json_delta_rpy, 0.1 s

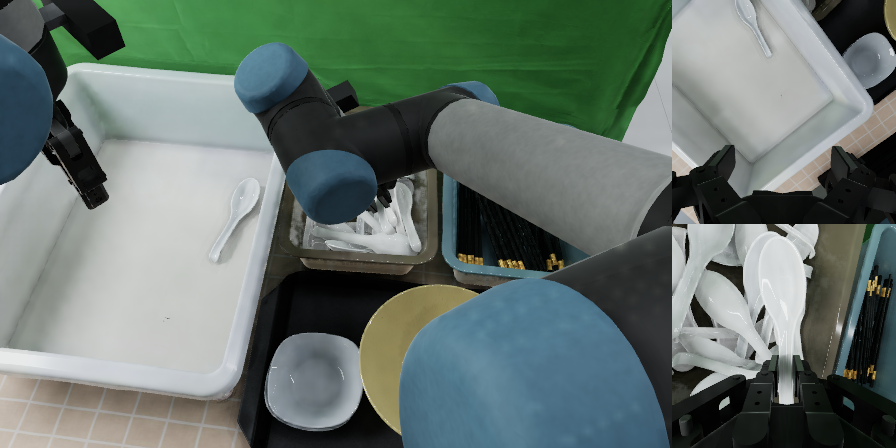R 514 16 127, 19 -41 -89, 26 -85 45, 13. L 334 303 351, 0 -2 -100, -64 -77 1, 85. Camera 4 -2 792, 57 8 -82, 14 -99 0

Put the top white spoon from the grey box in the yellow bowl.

{"right": {"position": {"x": 0.2, "y": -0.1, "z": -0.3}, "grip": 0.00}}
